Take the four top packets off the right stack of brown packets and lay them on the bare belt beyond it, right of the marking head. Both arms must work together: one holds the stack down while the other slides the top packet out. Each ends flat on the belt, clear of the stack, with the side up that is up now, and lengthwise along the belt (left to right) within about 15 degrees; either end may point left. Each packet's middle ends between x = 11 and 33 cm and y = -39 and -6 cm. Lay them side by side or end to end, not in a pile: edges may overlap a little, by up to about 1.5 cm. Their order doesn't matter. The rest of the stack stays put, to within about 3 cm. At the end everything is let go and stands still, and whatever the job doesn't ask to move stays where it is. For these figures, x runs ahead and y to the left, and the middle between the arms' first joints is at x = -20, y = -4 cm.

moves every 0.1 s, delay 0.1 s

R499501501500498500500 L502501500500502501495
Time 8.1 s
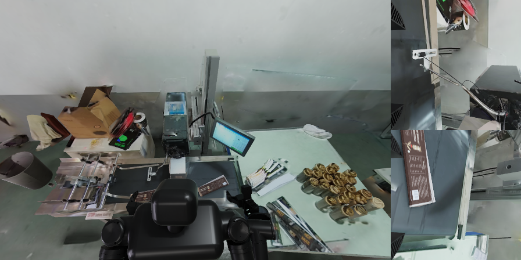C550 R566766350474559577595502531095e568725221 L426766345511527596599499489095e418717208

R498502501500496500500 L503501500500504501495
R497505503500491499500e530486503 L506502500500507503481e464497506
R495508504500487499500e539483507 L510503501500510504483e452496509
R495513503499484499495 L518506500499515506468
R493513504499483499495 L520507501499516507475
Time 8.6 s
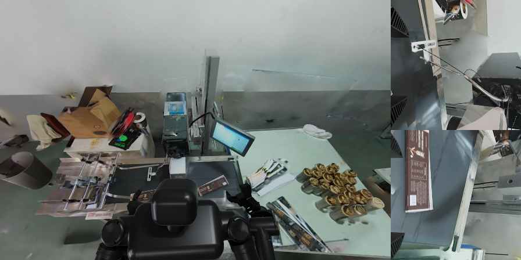C550 R563768351461559571588501548094e578722225 L431767345523528593597504474072e408717210

R493513505499482499494 L524508502500517507465
R493512506499481499495 L528508503500518507475e470510518
R494512506500482499495 L532509503500518507468e471512522
R493512506500482499500 L536509503500518507478
R493513506499482499500 L539511503500518507475
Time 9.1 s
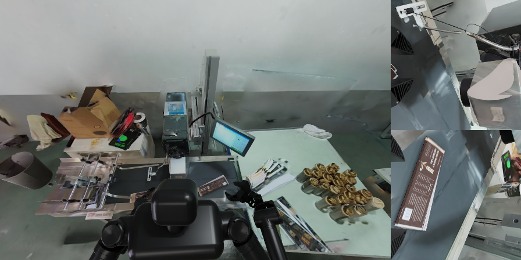C550 R559774354440560554567500574086e593721237 L446772347547534581582516446025e394722220

R494512507500481498500 L542510504500518507484
R494512507500481499495 L545511505500518507487
R494512506500482499495 L547510506500518506494
R494512506500482498494 L551511506500518506492
R493512506499482499500 L553512506501518507500
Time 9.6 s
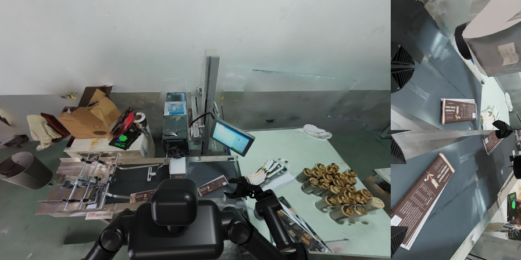C550 R554779356427561530538499593081e604721254 L469779349565543562558524422000e387735238

R493512507499481499495 L559512507501517506500
R494512507500481499500 L563513508500516506500
R494512507500482499495 L564513509500515505500
R494513507500482498500 L563512510501514504500
R493512507500481498495 L554511508501511503500
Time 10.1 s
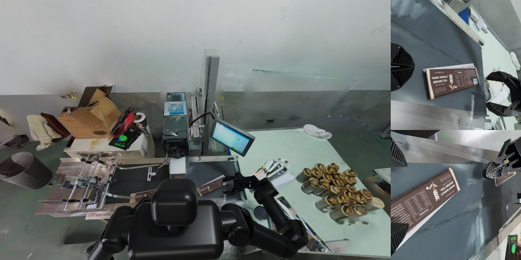C550 R550785359422562504504499600075e608723275 L499787353575551542532528410000e395752261

R493511507500481499500 L546510506500509503500
R493511509500482499495 L531508504500506503500
R492511509500482499500 L521504503500504501500
R493509509501484500500 L510503501
R494508509501486500500 L503501500
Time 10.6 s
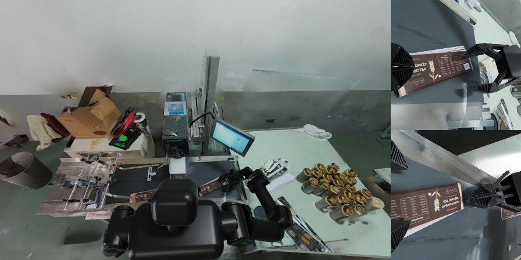C550 R546791361427564475468500595070e603731293 L513790355577553535522529407000e405759273

R496506506500491499500e493501524
R497503505500494499500e499495518
R501502501500497499500
hold
hold
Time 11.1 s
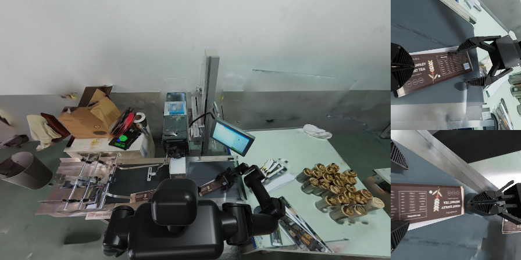C550 R545792363430564470461500592070e600732301 L514790355577553535522529407000e405759273

hold
R502505500 L503505500
R505510501500499500500 L505510500
R503508501 L504509501
R501504501e503494507 L501504501
Re504493505
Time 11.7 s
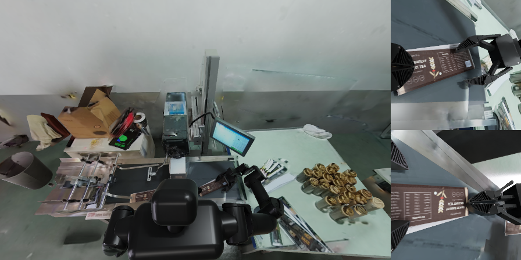C550 R546795363429564470460499592070e599733302 L515793354577553535522529407000e406759273

R501502499
hold
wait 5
R500500502499500500504 L500501500
R499498504 L500503500
R496499511499501500500 L500503500
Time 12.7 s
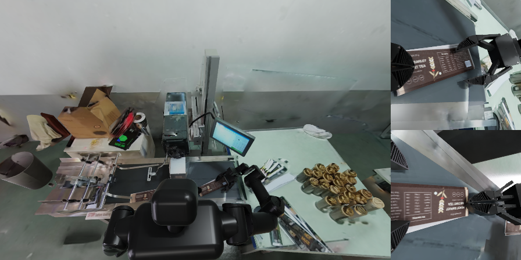C550 R546795363430564469460500591072e599732304 L515793355577553535522529407000e406759273

R493500518498501499500 L499502500
R494500513e496497515 L499502499
R497500507e501495508 L499502499
L499502500
L499502500
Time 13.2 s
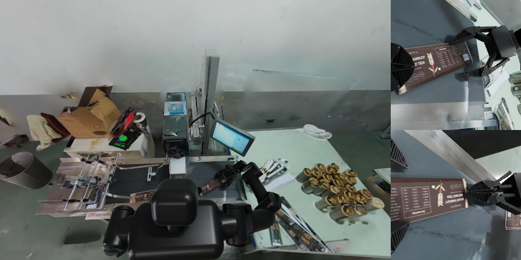C550 R544795368430564468460502592073e597732308 L515793355578553535522529407000e406759273

L499502499
L499502499
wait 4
R501497501
R501495501
R500495503501498500500
R498495505501497501500
R496497509501495501500e494496518
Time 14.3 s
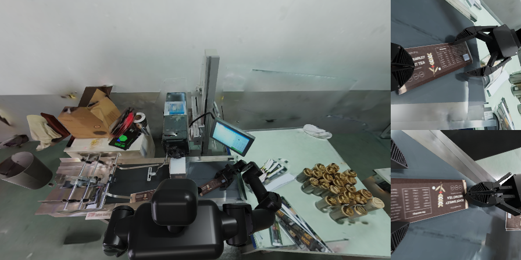C550 R544794368431564467458502591073e597731309 L515793355578553535522529407000e406759273

R496500511500494500500e490496524
R497501509500496500500
R498502505
R500502502
Re503493505
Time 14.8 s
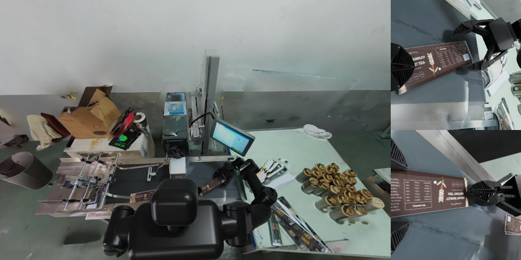C550 R543795371433564463454503589073e594730316 L515793355578553535522529407000e406759273

R499499501e504492505
R501498501
R500498501
R500497502
hold
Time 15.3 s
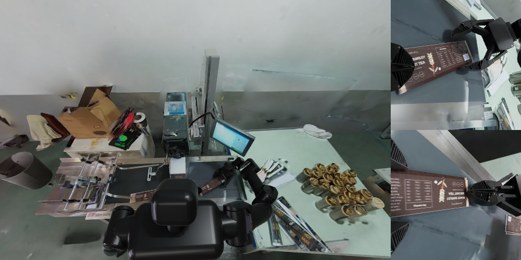C550 R543795371433564463453503588073e594729316 L515793355578553535522529407000e406759273

hold
hold
hold
R500500500501500500482
R500500500500500500482
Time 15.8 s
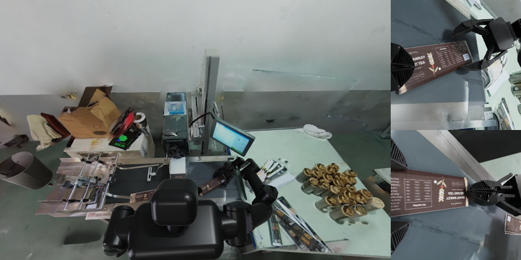C550 R543795371433564463454502589070e594729316 L515793355578553535522529407000e406759273

R500500499500499500485
R499501501500500500494
R498501500500500500495
R498501500500500500495
R498501500500500500495
R498501500500500500505
R498501500
R498501500
R500499501 L498498502500500501506
R502497501 L497494504
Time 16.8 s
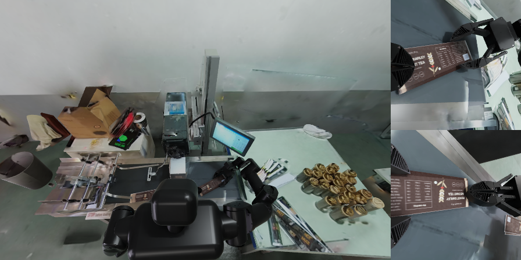C550 R544794371433564463453502588060e594729318 L515793355577553535522529407000e406759273

R511497506 L498495504
R521497511 L500496504
R518497523e485495525 L501500502
R511496533501502500500e474494536 L501504502
R495496540500509499500 L501502501
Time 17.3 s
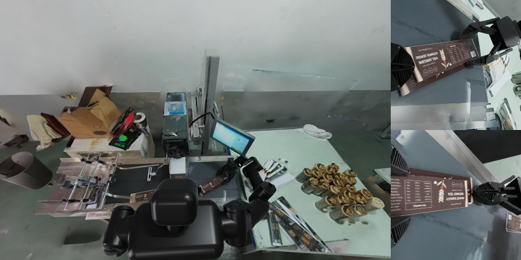C550 R550793379433564463452502588060e590728323 L514793356577553535522529407000e406759274

R482496544500516500500
R482497532500517500500
R485498522500517500500
R491499513500518500500
R490499510500517500500
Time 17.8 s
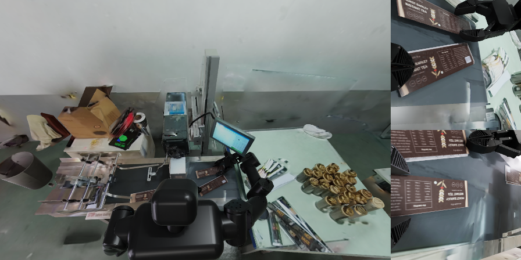C550 R542792396424564487484502599060e590727325 L514793356577553535522529407000e406759274

R484499511500516500500
R475498515500515500500
R457499512500506500500
R443499509500497501500
R435499508500494501500
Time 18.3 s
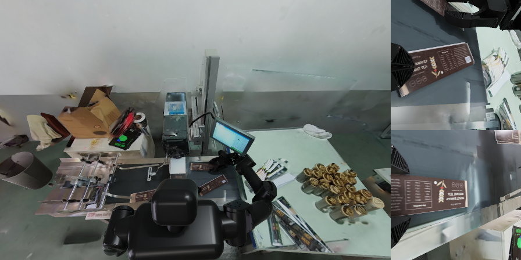C550 R525792402423564500502502600060e591727321 L514793356577553535522529407000e406759274

R438500508500495500500
R446502507501497500500
R453504506
R471507503
R482507502
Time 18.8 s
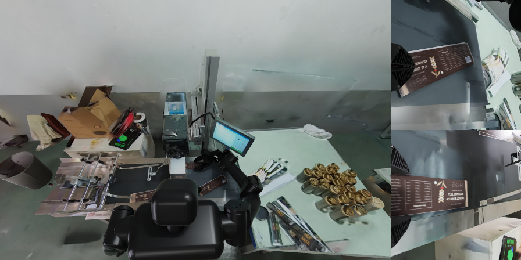C550 R499794405423564497497502600060e579732329 L514793356577553535522529407000e406759274

R495506502
R498502501e495504500
hold
hold
hold
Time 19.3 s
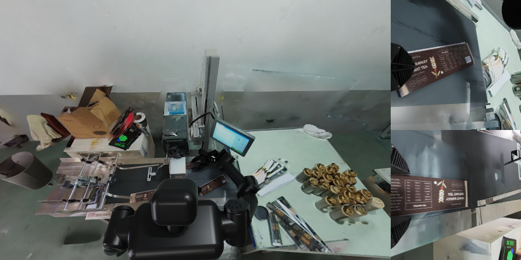C550 R498795405423564497497501600060e577733330 L514793356577553535522529407000e406759274

hold
R501500500499500500514 L500501500500500500490
R501500500499500500508
R502494499500500500505
R504488497
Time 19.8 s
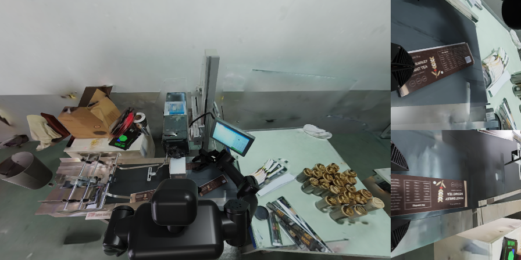C550 R499794405424564497497502600068e579732329 L514793356577553535522530407000e406759274

R521487491500497500500
R536490486500494500500
R552493485500491500505
R559495484500488500505
R561499478500487500506
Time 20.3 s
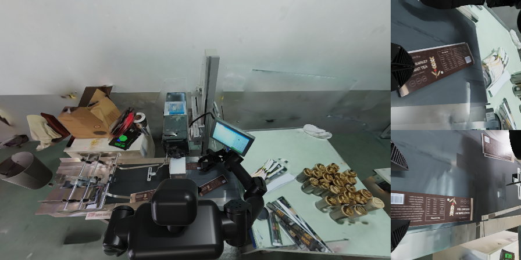C550 R521790396425564484480502598071e587729325 L515793356577553535522530407000e406759274

R557499471500485500500
R543503456500484500500
R532505447500485500500
R524508448499487500500
R522509457499490500500
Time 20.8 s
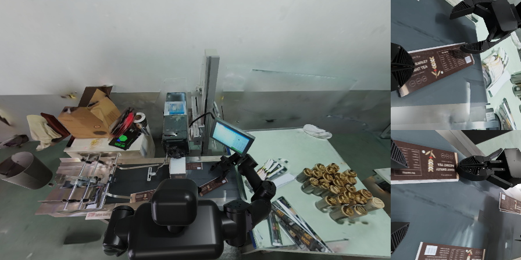C550 R539791376431564466457501590074e594727320 L515793356577553535522530407000e406759274

R517511473499494500500 L500498500
R512512486 L500495500
R506508495 L500496500
R502503498 L501496501
L501496501
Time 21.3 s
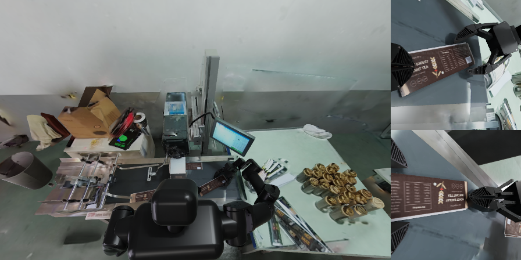C550 R544795369433564463453502588074e596727316 L514793356577554535522529407000e406759274

L501496501
L501496501
L501496501
L501497501
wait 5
R500500500500500500491
R500500500499500500491
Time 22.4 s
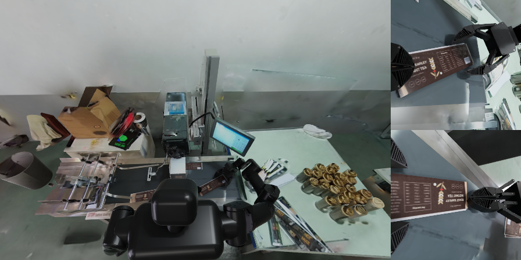C550 R544795369433564462453502588073e596727316 L514792356577553535522529407000e406759274

R501500498499500500493
R502500496
R503500494
R503500494e507492498
R502500497e505493500
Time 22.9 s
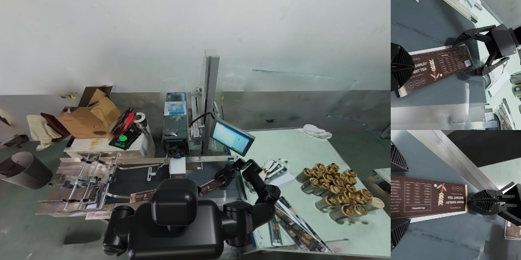C550 R545795367433564462453503588066e598726315 L514792356577553535522529407000e406759274

R502500499
hold
hold
R500500501501503500500
R499501502501507500500
R500501500500505500489
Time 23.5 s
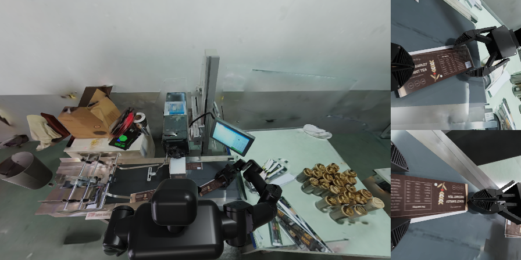C550 R545795368431564466457502590066e599724315 L514792356577553535522529407000e406759274

R500500499500501500489
R500500499500500500491
R501501498499500500495
R501501499500500499495
R501501499500500499495
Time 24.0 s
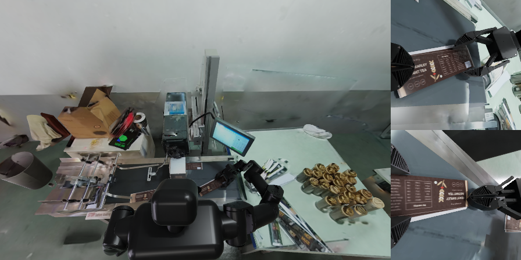C550 R545794368431564467458502591060e600724313 L514792356577553535522529407000e406759274

R500501499500500500505
hold
hold
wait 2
R501499500 L502500496500500500506
R502497501 L504499493
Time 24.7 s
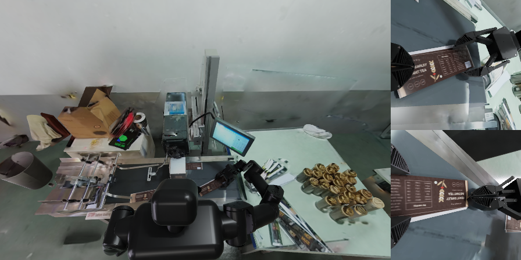C550 R545794368431564467458502591060e599724314 L515792355577553535522530407000e406759274

R511497505 L503501493
R520497511 L502502496
R519496523 L501505498
R512494532 L501509498
R497493543501508500500 L501508498
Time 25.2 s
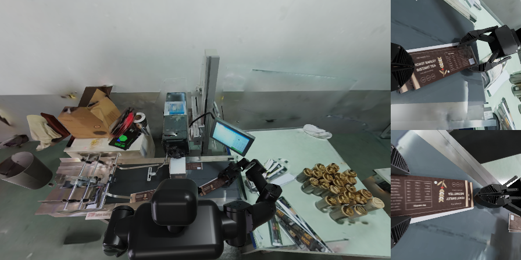C550 R552794374432564465457503590060e597725318 L515793355577553535522530407000e406759273

R485493549501515500500 L501504498
R493494540501517500500 L501502498
R504496531502517501500 L501502498
R514497524501517501500 L501502498
R517498520501517500500 L501502498
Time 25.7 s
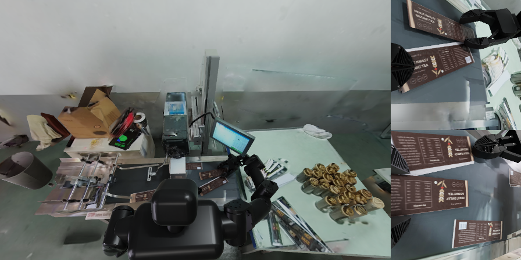C550 R552793393424564490489503599060e592725323 L515793355577553535522530407000e406759273

R520498522501514500500 L500502498
R521499524501509501500 L500502498
R514502522501505501500 L500502498
R509505517 L500501498
R503502510 L500501498
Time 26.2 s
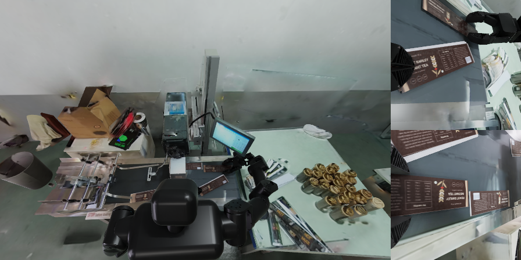C550 R559796401423564498499503600060e590725325 L515793355577553535522530407000e406759273

R501498506 L500501498
R501498503
R501497502
R500497502
R500498502
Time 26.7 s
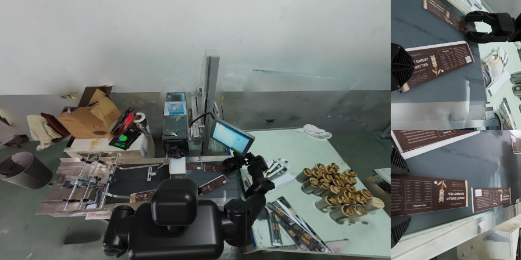C550 R560796402423564499500503600060e587726328 L515794354577553535522530407000e406759273

R499498502
R500498502
R500498501
hold
hold
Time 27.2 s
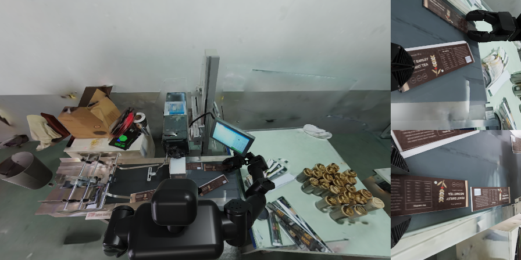C550 R560795402423564499500502600060e587726328 L515794354577553535522530407000e406759273

hold
hold
R500500500500500500514 L500501500500500500490
R500500500500500500508
R499494498500500500505
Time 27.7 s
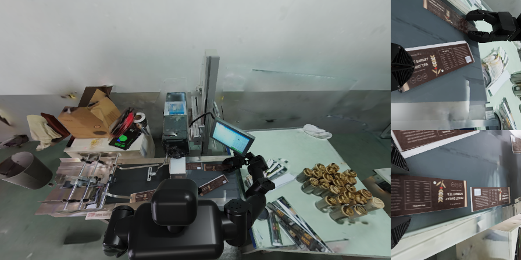C550 R560795402423564499500502600068e589725327 L515794354577553535522530407000e406759273

R498488496
R492488482500493500500
R485490470500488500500
R483495463500484500506
R482498459500481500506
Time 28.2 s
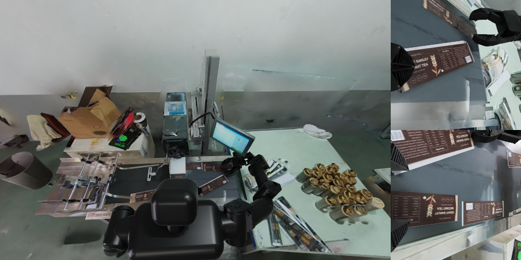C550 R556790392424564489487502599069e595723321 L515794354577553535522530407000e406759273

R482501459500480500505
R483503459500480500500
R484506462500483500500
R485509464500486499500
R490512474500491499500 L500498500
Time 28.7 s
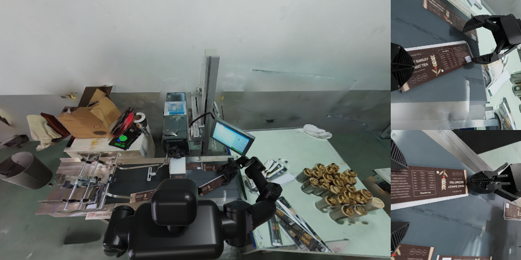C550 R547792372432564466456502590073e598724317 L515794354577553535522530407000e406759273

R494514485500495500500 L500495500
R497510493 L500496500
R499505497 L500496502
L499496503
L499496504
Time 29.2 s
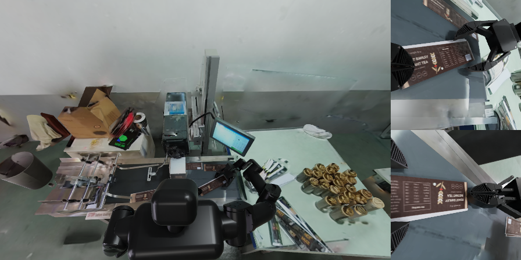C550 R546795369433564463453502588073e598725316 L516793353577553535522529407000e406759273

L499497504
L499497504
L499497504
L499497503
L499498503
L500499502
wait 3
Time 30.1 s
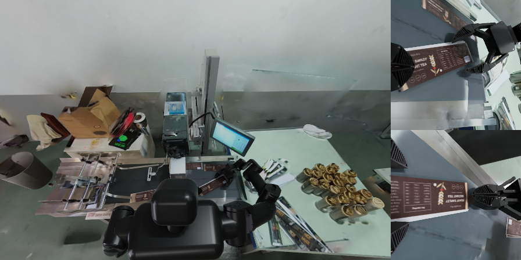C550 R546795369433564463453502588073e598725316 L515793354577553535522530407000e406759273

hold
R500500500501500500492
R500500500502500501492
R501499498501500501493
R502499498
R502499498
R501499497
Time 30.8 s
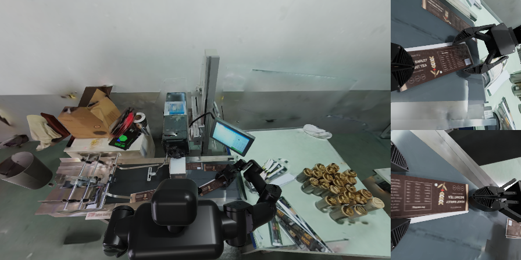C550 R546795368432564464453501588066e598725315 L515792354577553535522530407000e406759273

R501499498
hold
hold
hold
R500500500499504500500
R500500500498508499500
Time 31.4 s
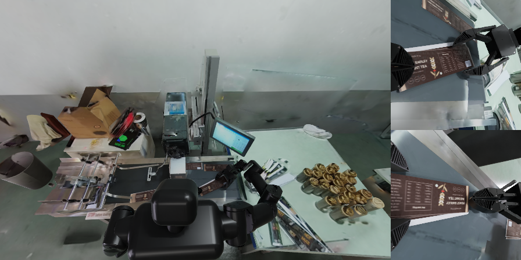C550 R546795368432564465456501590066e599724314 L515792354577553535522530407000e406759273

R500500499499505499489
R499499499500501500489
R499500500500500501491
R500500500500500500495
R500501500500500500495
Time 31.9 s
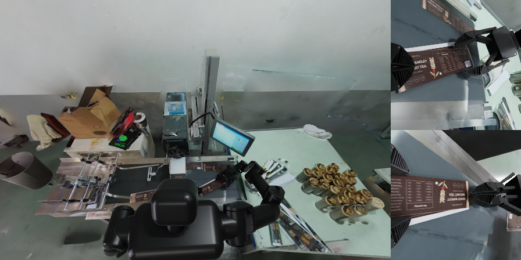C550 R547795367430564468460502591060e601723312 L515792354577553535522530407000e406759273

R500501500500500500495
R500500500500500500505
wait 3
R500500500500500500514
R500500500500500500515
R501500498500500500512
R501499497500500500505
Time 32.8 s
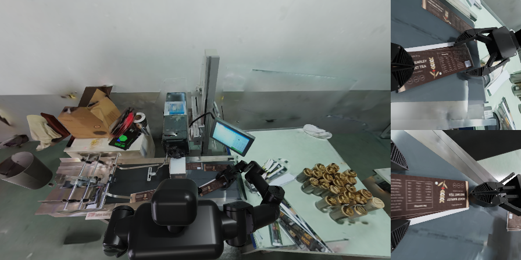C550 R547795367430564468460502591073e601723312 L515792354577553535522530407000e406759273

R501499498
hold
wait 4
R500500500501500500492
R500500500501500500492
R501500498500500500494
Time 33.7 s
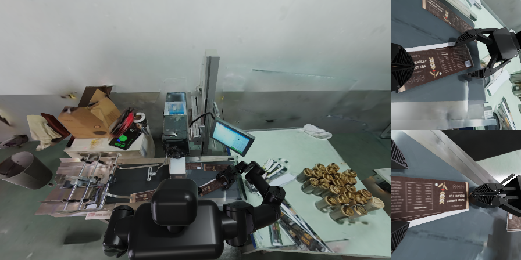C550 R547795367430564468460501592069e602723311 L515792354577553535522530407000e406759273

R501500497
R502500497
R501499497
R500499498
hold
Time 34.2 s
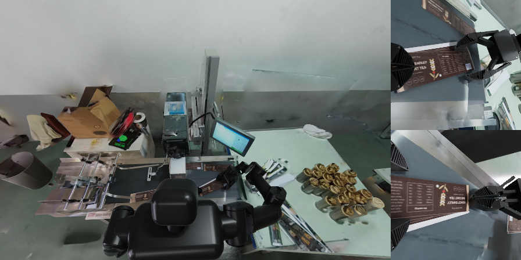C550 R548795365430564468460502591067e603722310 L515792354577553535522530407000e406759273

hold
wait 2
R500501501500503500500
R499501502500505500500
R500501501499503500488
R499500501500501500488
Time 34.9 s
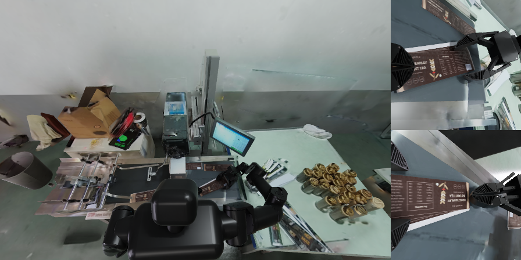C550 R547795366429564471463502593065e603722310 L515792354577553535522530407000e406759273

R500501500500501500491
R500501499500501500495
R501501499500500500495
R500502500500500499495
R500501500500500499505
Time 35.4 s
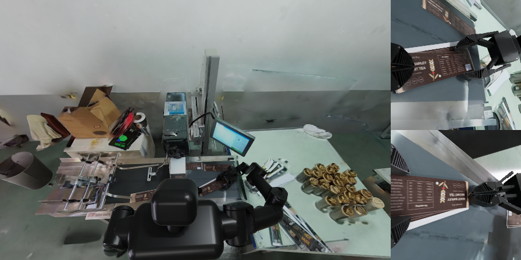C550 R547795366429564471464502593060e604721309 L515792354577553535522530407000e406759273

hold
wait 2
R501499500 L500500501500500500506
R502497501 L500499501
R512497504 L500500501
R520497508
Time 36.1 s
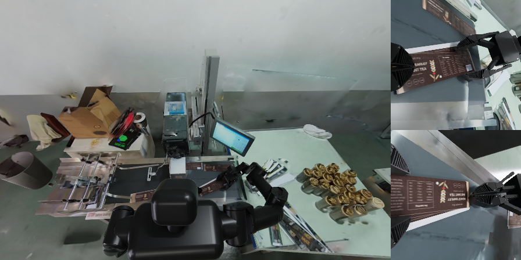C550 R550795366430564470463502593060e602722311 L515793354577553535522530407000e406759273

R519496520 L500504500
R514495529 L500507500
R499494540501507501500 L500506500
R488494547501512501500 L500502500
R482494531501514501500 L499502499
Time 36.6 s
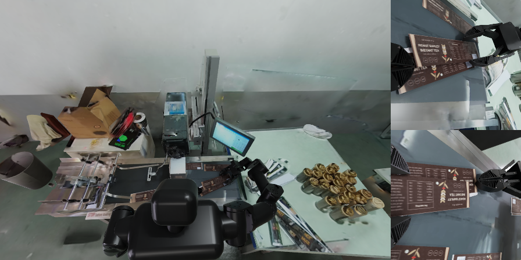C550 R552793381427564476471502596060e599723315 L516794354577553535522530407000e407759273

R481496513501516500500 L499502499
R481498500499516500500 L499502499
R476498498499515501500 L499502499
R463498499500511500500 L499502499
R451497500500506500500 L499502500
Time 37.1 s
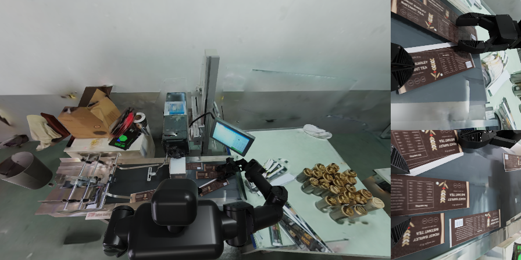C550 R541793386424565499501502600060e603722311 L516794354577553535522530407000e407759273

R442496502500500501500
R440497505500496501500
R440497509501495501500e474524518
R442497510501496501500e471524518
R450498508
